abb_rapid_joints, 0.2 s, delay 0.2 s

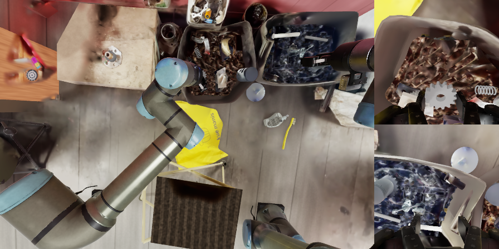R joints 84 -61 67 -110 -85 -20, 770 -393 278, 24 6 -97, -26 97 0, 58. L joints 48 -47 63 -128 -95 13, 712 -16 172, 21 -30 -93, 82 57 0, 48. Camera 563 20 862, -10 1 -100, 7 -100 -2
T_ROB_R: MoveAbsJ [84.2,-61.1,66.7,-110.1,-85.2,-19.7], vmax, fine, tool0;
T_ROB_R: g_MoveTo 57.7;
T_ROB_L: MoveAbsJ [48.4,-47.1,62.8,-127.5,-95.5,13.2], vmax, fine, tool0;
T_ROB_L: g_MoveTo 47.7;

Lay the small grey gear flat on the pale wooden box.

T_ROB_R: g_MoveTo 58.4;
T_ROB_L: MoveAbsJ [51.9,-50.3,67.4,-129.1,-95.4,13.0], vmax, fine, tool0;
T_ROB_L: g_MoveTo 7.4;
